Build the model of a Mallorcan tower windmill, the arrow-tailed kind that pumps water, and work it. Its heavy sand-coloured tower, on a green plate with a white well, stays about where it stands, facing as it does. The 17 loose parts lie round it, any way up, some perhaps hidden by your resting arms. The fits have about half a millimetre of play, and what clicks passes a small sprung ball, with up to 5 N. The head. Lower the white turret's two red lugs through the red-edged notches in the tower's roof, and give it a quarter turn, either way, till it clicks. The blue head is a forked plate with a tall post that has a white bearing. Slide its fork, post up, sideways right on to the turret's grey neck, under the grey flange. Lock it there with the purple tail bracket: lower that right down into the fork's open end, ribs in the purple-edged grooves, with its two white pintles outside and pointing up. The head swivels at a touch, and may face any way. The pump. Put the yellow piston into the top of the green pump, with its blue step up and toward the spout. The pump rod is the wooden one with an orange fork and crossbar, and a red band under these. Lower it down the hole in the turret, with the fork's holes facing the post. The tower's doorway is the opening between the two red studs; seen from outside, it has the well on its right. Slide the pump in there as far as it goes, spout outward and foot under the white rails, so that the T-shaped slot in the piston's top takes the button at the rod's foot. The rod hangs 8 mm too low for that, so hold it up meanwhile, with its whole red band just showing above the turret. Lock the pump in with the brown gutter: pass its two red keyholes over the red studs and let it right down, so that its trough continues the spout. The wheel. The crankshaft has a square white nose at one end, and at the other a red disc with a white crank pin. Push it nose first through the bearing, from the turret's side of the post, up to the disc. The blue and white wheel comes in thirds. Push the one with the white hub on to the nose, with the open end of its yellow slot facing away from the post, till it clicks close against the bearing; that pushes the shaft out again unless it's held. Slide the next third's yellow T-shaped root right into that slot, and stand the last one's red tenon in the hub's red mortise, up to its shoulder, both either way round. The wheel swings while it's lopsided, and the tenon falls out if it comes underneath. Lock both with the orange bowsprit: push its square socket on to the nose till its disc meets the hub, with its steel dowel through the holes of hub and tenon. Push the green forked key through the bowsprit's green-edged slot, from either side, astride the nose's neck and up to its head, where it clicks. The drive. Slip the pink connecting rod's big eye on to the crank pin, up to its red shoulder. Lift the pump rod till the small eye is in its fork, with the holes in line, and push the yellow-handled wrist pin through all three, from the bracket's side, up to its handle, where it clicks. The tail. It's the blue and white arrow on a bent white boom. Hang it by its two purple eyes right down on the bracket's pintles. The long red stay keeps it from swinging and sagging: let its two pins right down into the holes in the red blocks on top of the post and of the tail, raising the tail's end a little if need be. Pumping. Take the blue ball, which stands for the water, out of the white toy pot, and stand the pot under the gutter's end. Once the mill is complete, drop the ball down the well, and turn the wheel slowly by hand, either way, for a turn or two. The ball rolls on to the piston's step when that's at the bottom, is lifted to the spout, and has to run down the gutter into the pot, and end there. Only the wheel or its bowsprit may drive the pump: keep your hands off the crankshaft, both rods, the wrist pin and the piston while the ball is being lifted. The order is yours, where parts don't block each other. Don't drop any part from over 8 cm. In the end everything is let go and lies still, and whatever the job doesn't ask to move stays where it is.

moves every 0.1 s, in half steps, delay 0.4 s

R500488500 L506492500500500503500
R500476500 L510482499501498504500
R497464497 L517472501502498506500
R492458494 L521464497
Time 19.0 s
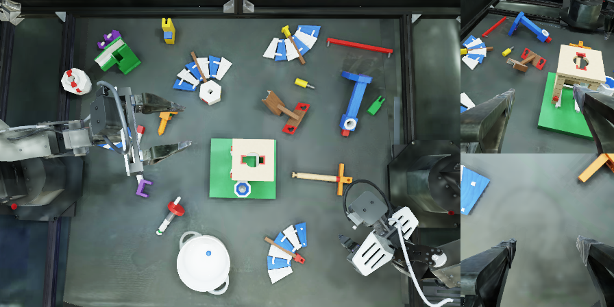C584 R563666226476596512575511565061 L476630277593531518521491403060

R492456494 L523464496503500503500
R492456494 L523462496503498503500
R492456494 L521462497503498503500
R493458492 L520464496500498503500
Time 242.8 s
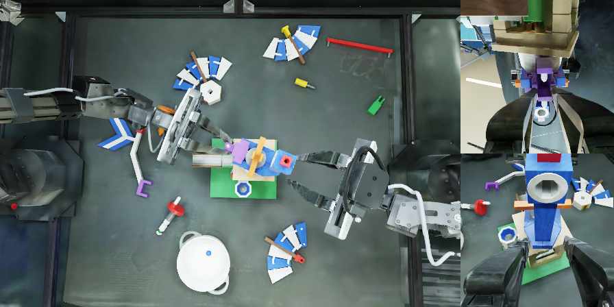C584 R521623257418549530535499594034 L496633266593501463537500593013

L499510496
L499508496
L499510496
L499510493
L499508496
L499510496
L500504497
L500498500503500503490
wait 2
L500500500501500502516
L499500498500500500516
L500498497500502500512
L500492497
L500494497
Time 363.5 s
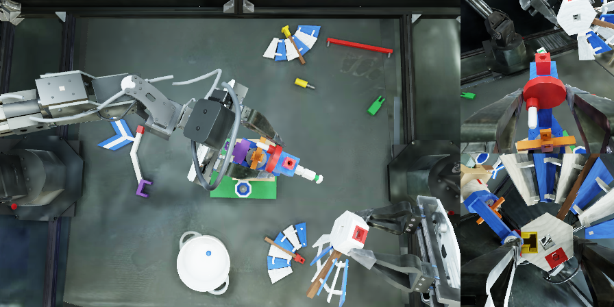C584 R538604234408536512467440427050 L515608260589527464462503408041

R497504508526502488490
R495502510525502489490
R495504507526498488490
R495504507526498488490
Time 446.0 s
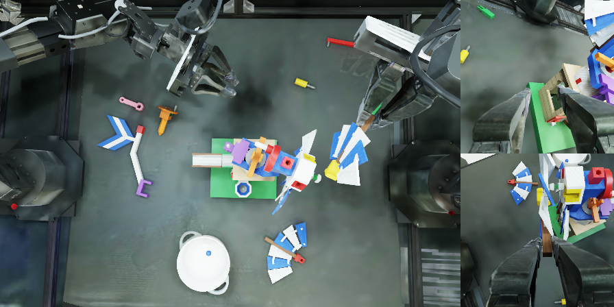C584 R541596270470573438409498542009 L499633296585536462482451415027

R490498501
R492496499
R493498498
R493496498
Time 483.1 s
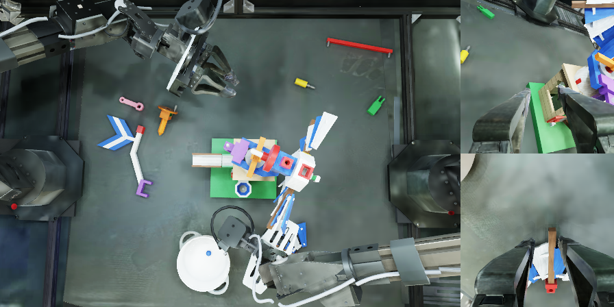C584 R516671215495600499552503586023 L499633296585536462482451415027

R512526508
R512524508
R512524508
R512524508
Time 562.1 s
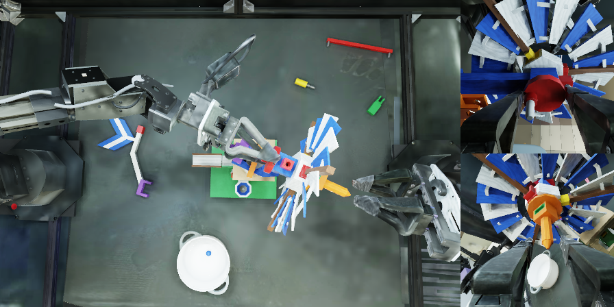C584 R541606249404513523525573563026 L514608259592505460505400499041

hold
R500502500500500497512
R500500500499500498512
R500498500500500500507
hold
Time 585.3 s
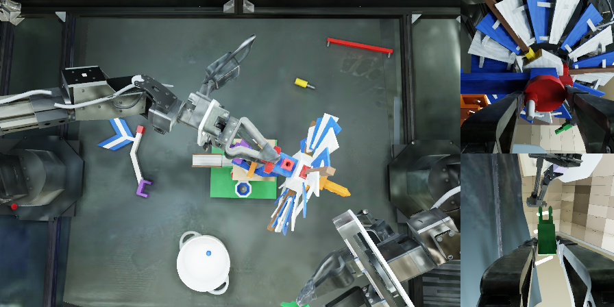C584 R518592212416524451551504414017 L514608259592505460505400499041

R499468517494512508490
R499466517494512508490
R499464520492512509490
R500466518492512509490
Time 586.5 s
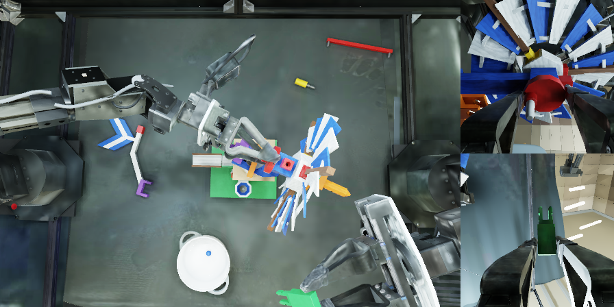C584 R516578221405509469531499405017 L514608259592505460505400499041

R509478529492516499490
R509478529492516499490
R509480529487514498490
R507484520489510499490
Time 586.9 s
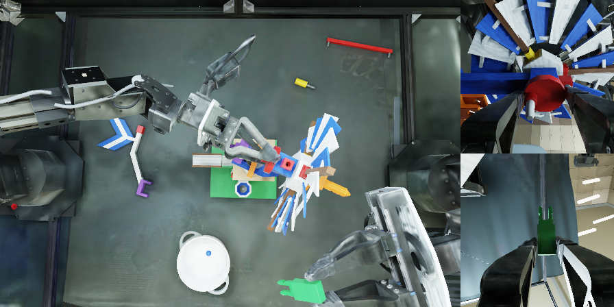C584 R516574226403505477523496403017 L514608259592505460505400499041

R510490521490510498490
R511492525492512497490
R515492529490514495490
R516490531490516495490
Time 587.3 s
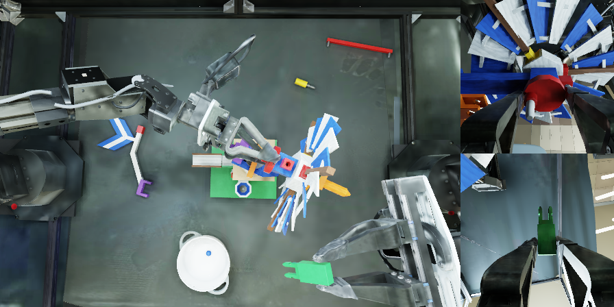C584 R517572230401505485515492401017 L514608259592505460505400499041

R514492525493512495490
R517498520493510492490
R518506521491510489490
R523508523489512488490
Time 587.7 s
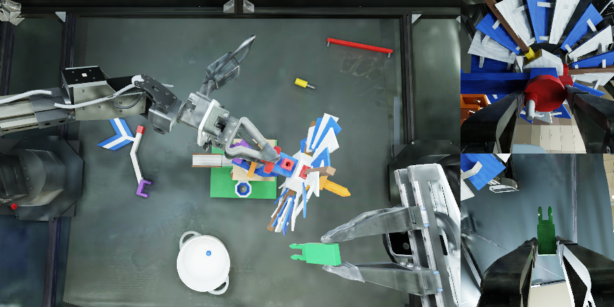C584 R519571236400508494504485401017 L514608259592505460505400499041

R523510523489512488490
R516506515492508491490
R514512509494506490490
R515518508495506488490
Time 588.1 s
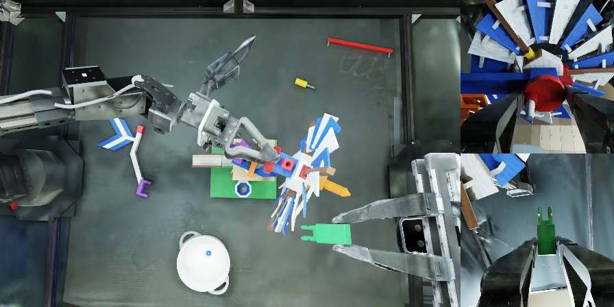C584 R523572240401514501496480402017 L514608259592505460505400499041

R517524507495506486490
R517524507494506484490
R511520504495504488490
R508520503496502490490
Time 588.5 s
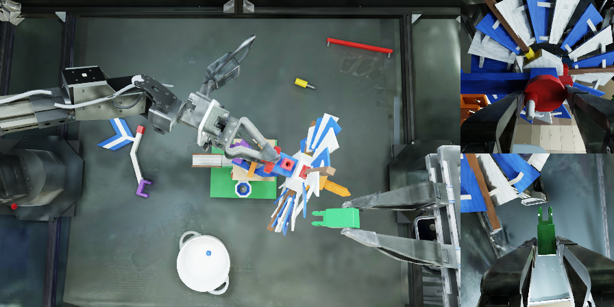C584 R526575243403522506489476404017 L514608259592505460505400499041

R507524502498504489490
R505530503498506486490
R505532503498506486490
R503530503498504489490
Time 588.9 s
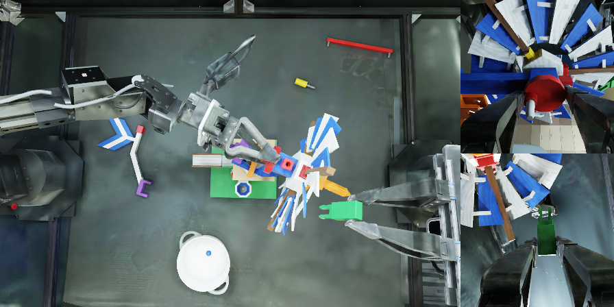C584 R528579244405531508484474405017 L514608259592505460505400499042

R499530508500506484490
R498532513503510479490
R496528517506512479490
R496524517506510482490
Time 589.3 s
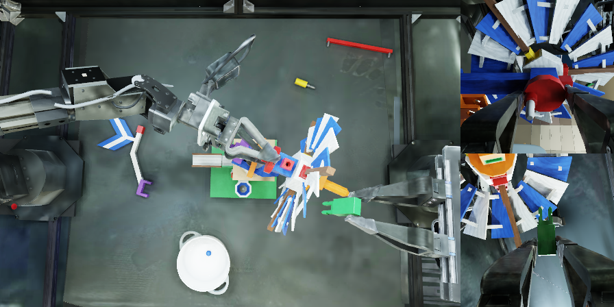C584 R530583245408538510479475406017 L514608259592505460505400499042

R496516517507508481490
R493508519509510479490
R491504523509510479490
R493504522507510481490
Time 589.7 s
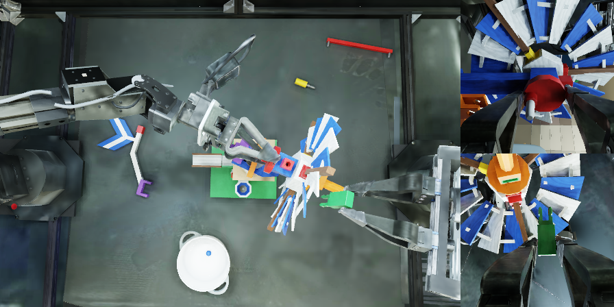C584 R530589247414549516471479407017 L514608259592505460505400499042

R496504522506510479490
R496502520506508479490
R496504520506508479490
R496504520507506481490
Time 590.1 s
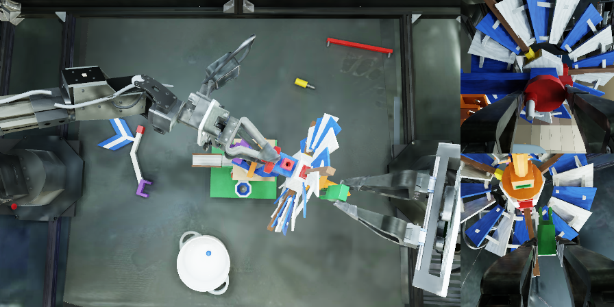C584 R529590249422559522464487407017 L514608259592505460505400499042

R498502515505504488490
R498504510503504495490
R497508508
R495508507
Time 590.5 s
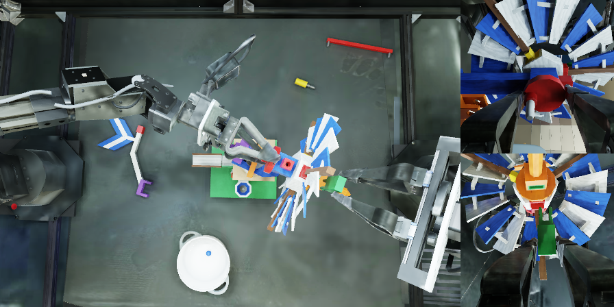C584 R529591251431568526460495408017 L514608259592505460505400499042

R497510505
R497514505
R497516505
R497516505
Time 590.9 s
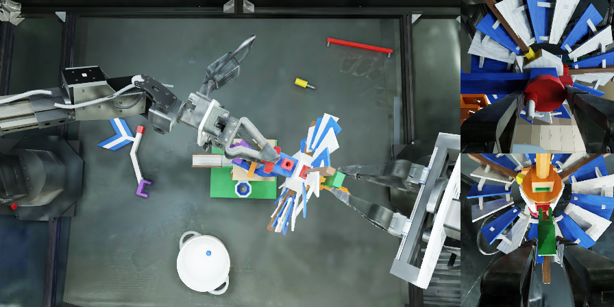C584 R529591252433569527459496409017 L514608259592505460505400499042

R497518505
R498518507
R500518506
R500516506
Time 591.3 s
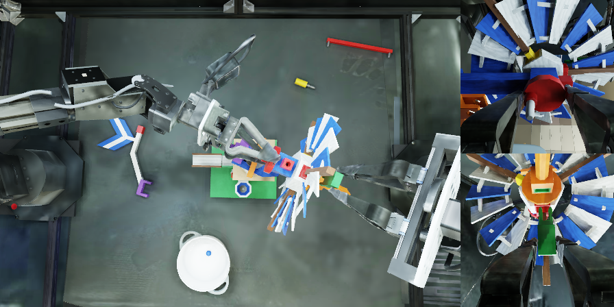C584 R529592252433569527459496409017 L514608259592505460505400499042

R500512506
R500508506
R500508506
R500508506
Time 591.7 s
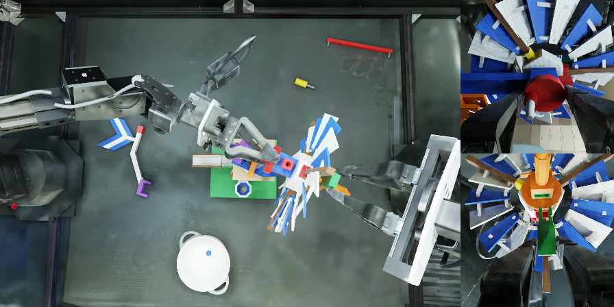C584 R529594252433569527459496409017 L514608259592505460505400499042

R500504506
hold
hold
hold
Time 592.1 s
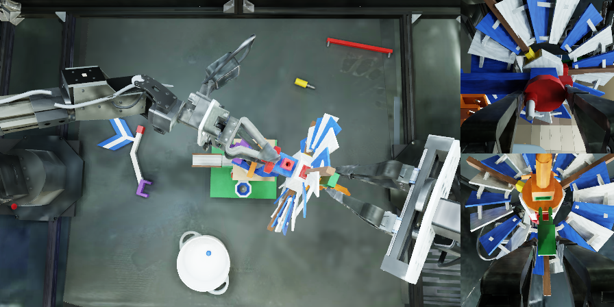C584 R529594252433569528459497409017 L514608259592505460505400499042

R498504501
R500506500
R500508500
R500508500501500502490
R500506500
R500504497
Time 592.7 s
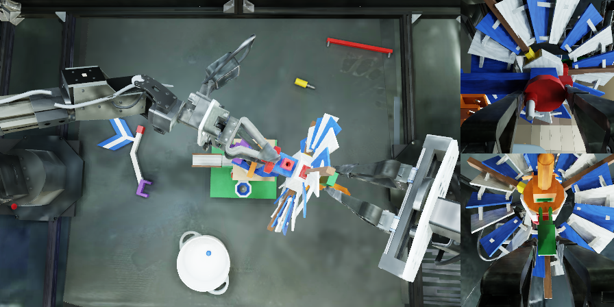C584 R529595253434569528458497409017 L514608259592505460505400499042

hold
R500498497
R500498497
R500498497
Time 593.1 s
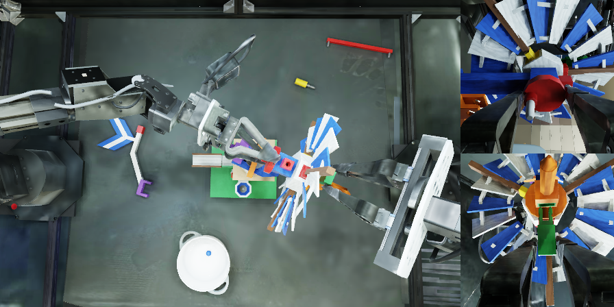C584 R529596253434569529458498409017 L514608259592505460505400499042

hold
hold
R500500497
R500500497
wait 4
R501494502504500502490
R501488502507500502490
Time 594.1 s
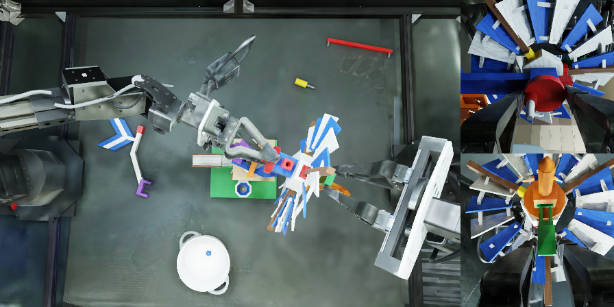C584 R529596253433569529458497409017 L514608259592505460505400499042

R501490502
R498492501
R497492503
R498492501
R498496501
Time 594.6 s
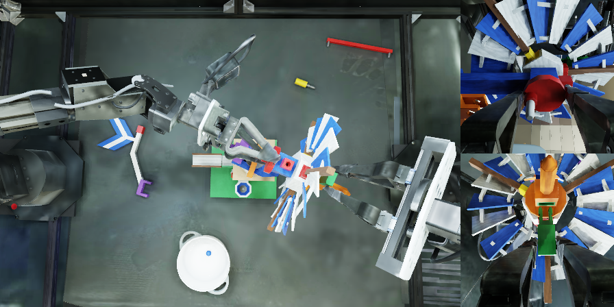C584 R529596253433568530459500409017 L514608259592505460505400499042

R498498501
R497502500
R497504500
R498504501
R500504500
hold
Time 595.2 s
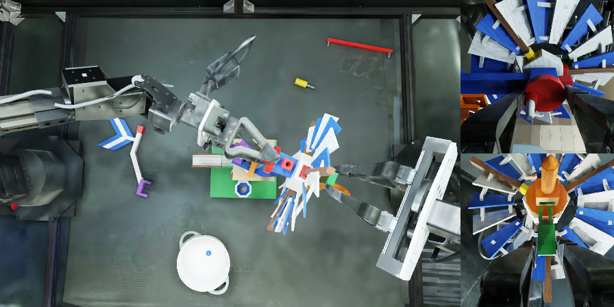C584 R529596253433567531458500409017 L514608259592505460505400499042

hold
R500506500
R500508500500500503490
R500506500
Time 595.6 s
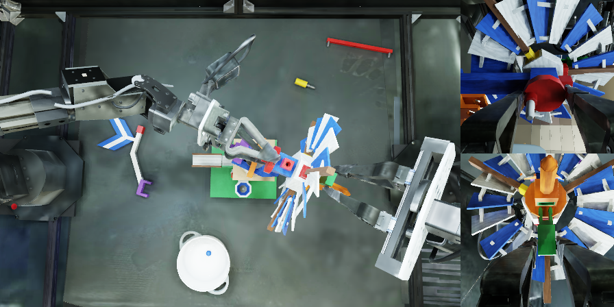C584 R529596253433567531459500409017 L514608259592505460505400499042

R500506500
R499508498
R499508498
R499506498
R499510498
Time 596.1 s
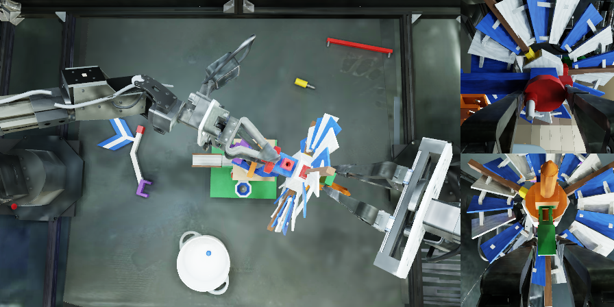C584 R529597253432566531458499409017 L514608259592505460505400499042

R498508501
R499508498
R499508498
R500508500
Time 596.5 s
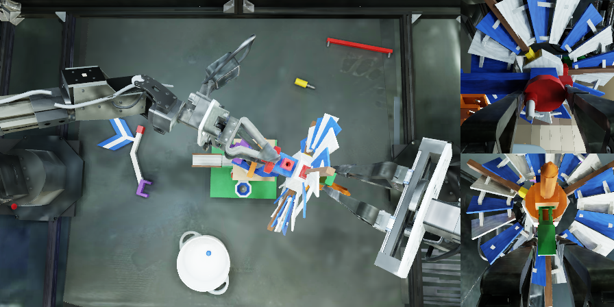C584 R529597253431566530458499409017 L514608259592505460505400499042

R500506500
R499506498
R499504498
R500504500
R500504500
R500504500
R499504498
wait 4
R500498500
R500492500
R500488500
R500480500
R500472500
R501474502500500506490
R500476503501500507490
R500476503501500507490
R500476503501500507490
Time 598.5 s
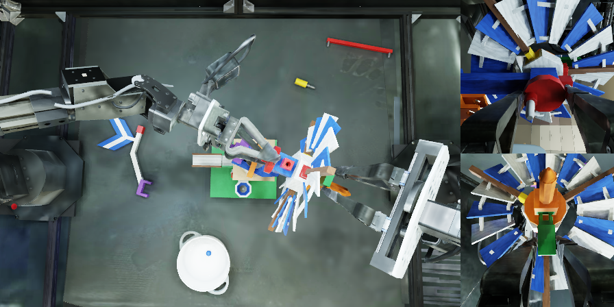C584 R529598252433568531458500409017 L514608259592505460505400499042

R501476502500498506490
R500478500500500506490
R500486503
R501492502
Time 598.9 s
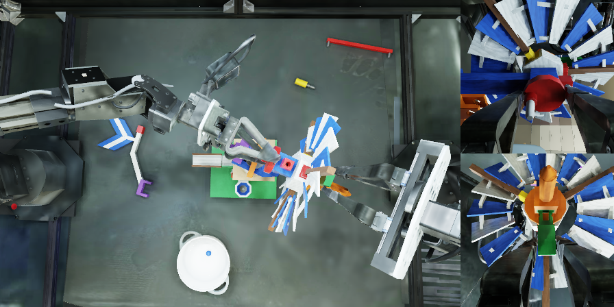C584 R529598252433568531458501409017 L514608259592505460505400499042

R500496500
hold
hold
hold
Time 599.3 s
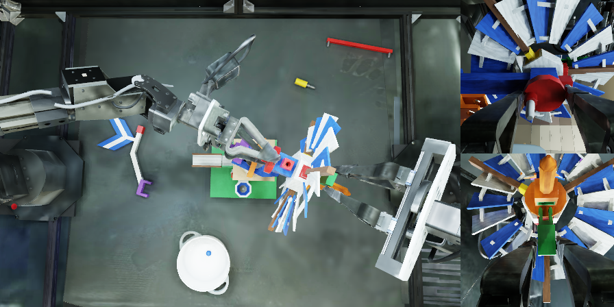C584 R529596253432566531458500409017 L514608259592505460505400499042

hold
R500502500
R499506498
R499506498500498503490
R499508498
R500510500
R501512502
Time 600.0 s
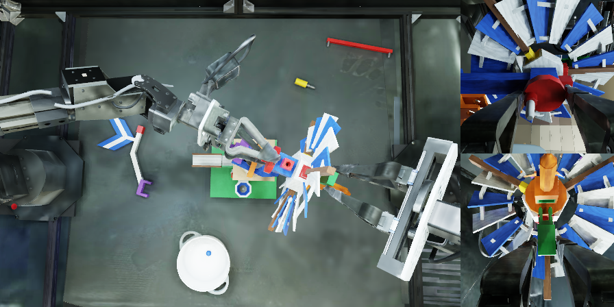C584 R529595253431566531458499409017 L514608259592505460505400499042

R503510500
R504512502
R503510500
R501508502
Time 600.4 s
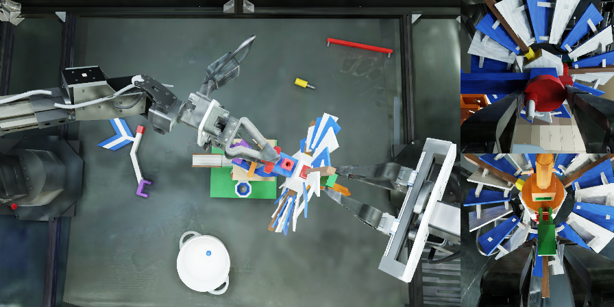C584 R528595252430564530459498409017 L514608259592505460505400499042

R501506502
R500504500
hold
hold
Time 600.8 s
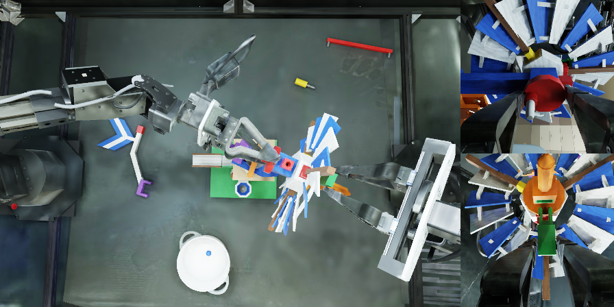C584 R529596253430565530459499409017 L514608259592505460505400499042

hold
R500504500
R498508501
R500508500
R498508501
R500506500500500497490
R501508502
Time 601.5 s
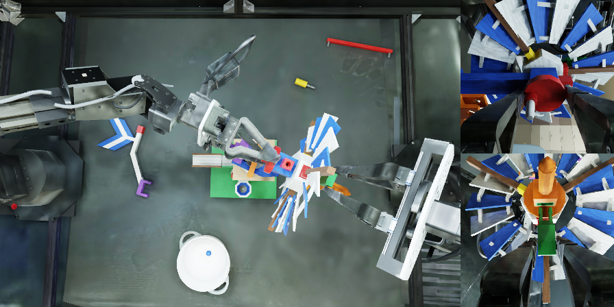C584 R529597252430565530459499409017 L514608259592505460505400499042

R500506500
R498506501
R498506501
R498506501
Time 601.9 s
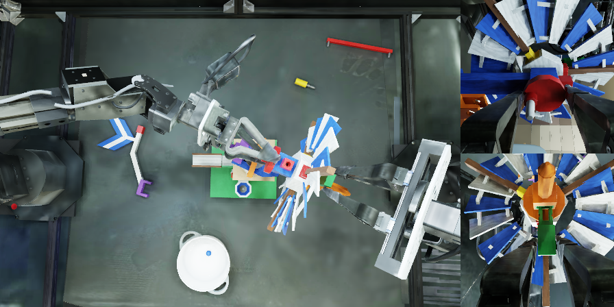C584 R529597252430565530459499409017 L514608259592505460505400499042

R500506503
R498506501
R500504500
R500504500
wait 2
R500504500
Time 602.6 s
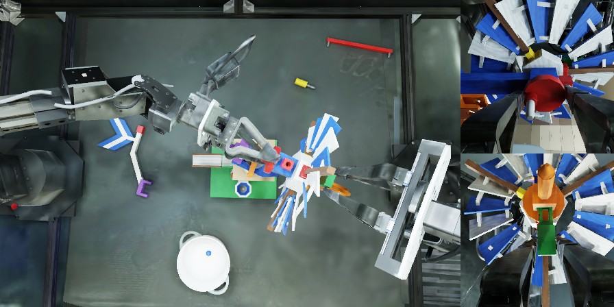C584 R529597252431565530459499409017 L514608259592505460505400499042

hold
R500496500
R500494500
R501492502
R500500500
R500504500
R500504500
R500504500
R500506500
R500508500500502500490
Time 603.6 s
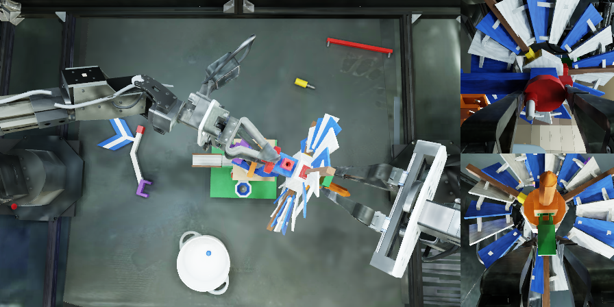C584 R529599252432567530459500409017 L514608259592505460505400499042

R500506500
R500508500
R502512499
R500514497
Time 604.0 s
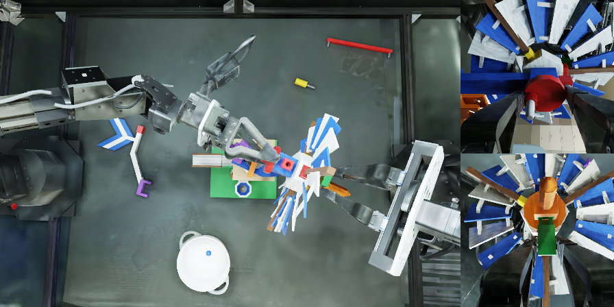C584 R529600252432566530459500409017 L514608259592505460505400499042

R502514499
R500514497499502496490
R502516496
R502518496498500494490
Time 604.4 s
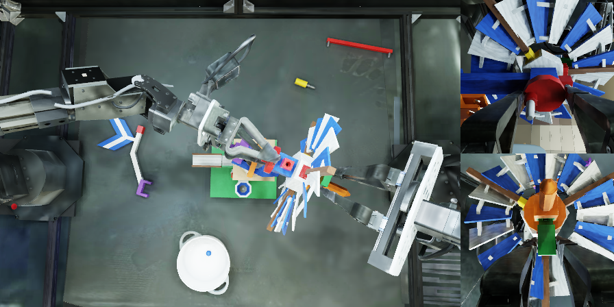C584 R529600252431566531459499409017 L514608259592505460505400499042

R502518493498500494490
R503520495498500494490
R503524495496500493490
R505524493496502493490
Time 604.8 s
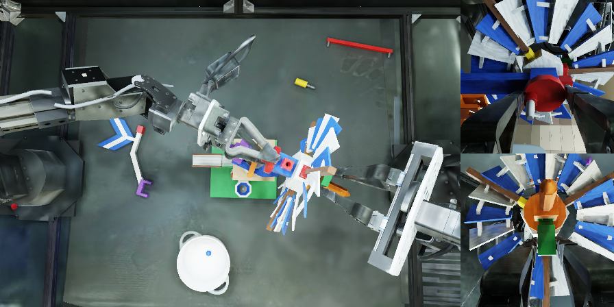C584 R529600252431565531458499409017 L514608259592505460505400499042

R503518492
R505514493
R503514492
R503512492
